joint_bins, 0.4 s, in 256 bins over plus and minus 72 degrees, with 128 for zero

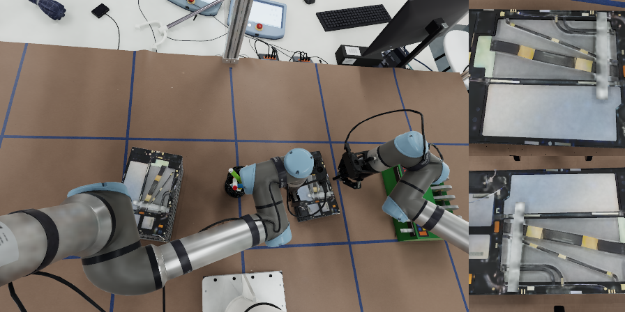R joints 44 -84 96 -53 128 -34, 425 -366 52, -3 25 -97, 99 14 0, 0. L joints -21 -155 -59 -115 -105 3, 396 -177 36, 3 -25 -97, -99 -14 1, 88. Camera 149 195 980, 36 -18 -92, -7 -98 17

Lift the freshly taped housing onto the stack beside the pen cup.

127 129 128 128 127 129 0 128 126 131 127 128 128 255
